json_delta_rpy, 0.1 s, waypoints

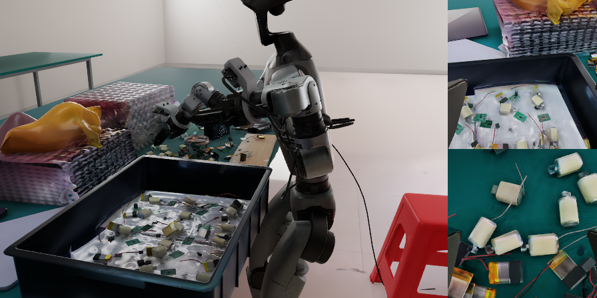R 378 -181 60, 62 -23 -75, -36 -93 -1, 82. L 156 284 267, 90 -35 -25, -35 -94 2, 82. Camera 17 1053 457, 13 -94 -32, -99 -14 0

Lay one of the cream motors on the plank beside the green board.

{"right": {"position": {"x": 7.5, "y": 4.7, "z": 12.8}, "rotation": {"roll": -0.8, "pitch": -2.3, "yaw": 1.6}}}
